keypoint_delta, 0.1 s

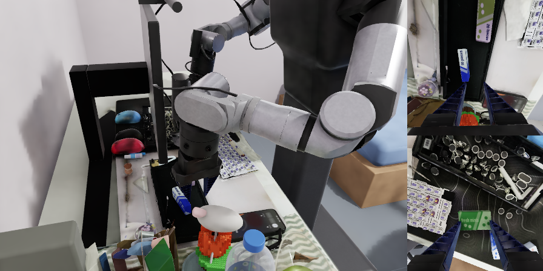R -32 533 1083, -20 96 -18, -65 0 76, 66. L -12 515 565, -6 99 13, 90 0 44, 44. Camera 574, 1 51 86, 100 -1 0

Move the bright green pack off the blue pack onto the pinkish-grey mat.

R501512501474500531527500469 L500500500504500502496500498
